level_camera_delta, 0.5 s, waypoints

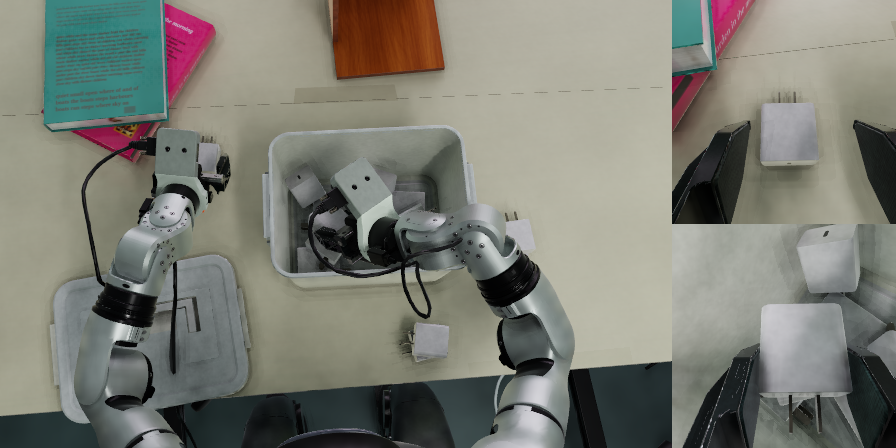R -4 828 236, -58 73 35, 74 29 61, 41. L -184 861 342, 10 61 79, 99 -2 -10, 60. Camera 918, 0 96 28, 100 0 0

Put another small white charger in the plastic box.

R495492502503501503486 L495505499499500501501
